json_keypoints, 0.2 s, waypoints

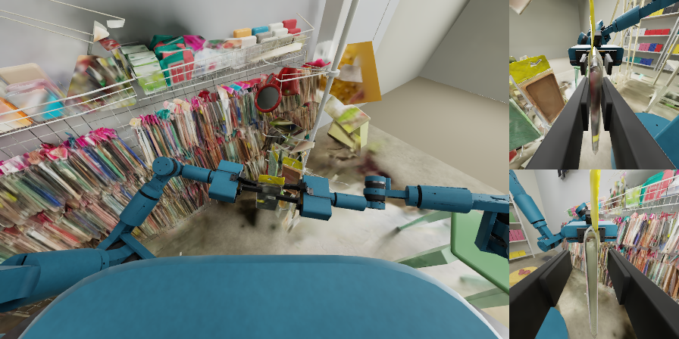R 385 -86 772, 19 98 -1, 98 -19 0, 39. L 400 -13 772, -17 -97 -15, -98 18 0, 10. Base. Camera 63 2 1268, 65 0 -76, -1 -100 0
{"right": {"points": [361.8, -203.8, 772.4, 356.0, -80.4, 771.8, 413.5, -91.6, 771.6]}, "left": {"points": [421.2, 103.9, 789.5, 385.6, -10.3, 771.5, 415.3, -15.6, 771.6]}, "base": [0.0, 0.0, 0.000]}

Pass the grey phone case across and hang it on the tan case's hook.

{"right": {"points": [362.9, -200.6, 772.3, 356.9, -77.1, 771.6, 415.1, -88.5, 771.4]}, "left": {"points": [421.2, 103.9, 789.4, 390.7, -11.2, 771.4, 410.4, -14.7, 771.4]}, "base": [0.0, 0.0, 0.002]}
